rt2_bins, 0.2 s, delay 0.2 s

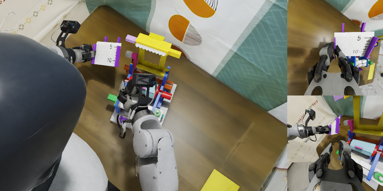R 373 42 229, 52 79 -33, 60 -61 -51, 20. L 430 239 155, 70 -17 -69, 20 -88 43, 4. Camera 113 -203 1105, 28 19 -94, 55 -83 0

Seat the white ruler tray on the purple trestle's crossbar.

0 128 128 128 128 128 128 213 121 113 135 112 119 127 255
